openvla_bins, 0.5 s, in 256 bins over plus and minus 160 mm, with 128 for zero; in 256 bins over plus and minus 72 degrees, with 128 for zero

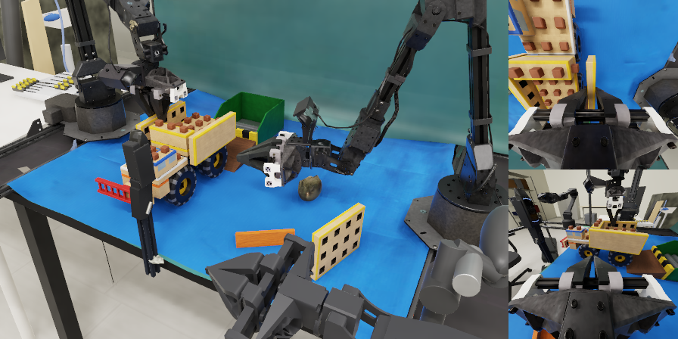R -22 -26 880, -97 -6 24, 24 -49 84, 0. L -219 -114 991, 0 86 52, -88 -25 41, 15. Camera 546, 0 -86 -51

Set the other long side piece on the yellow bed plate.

128 128 128 128 128 128 0 129 128 128 128 128 128 0
